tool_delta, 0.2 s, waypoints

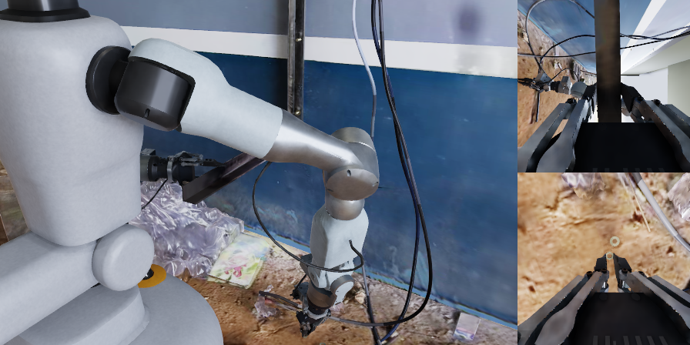R 127 936 956, -14 95 28, 90 0 43, 12. L -90 502 1070, 99 0 -14, 0 -100 0, 39. Camera 955, 0 42 91, 100 0 0

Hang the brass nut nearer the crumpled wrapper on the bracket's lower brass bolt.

R556518433485505490489 L500500500500500500488
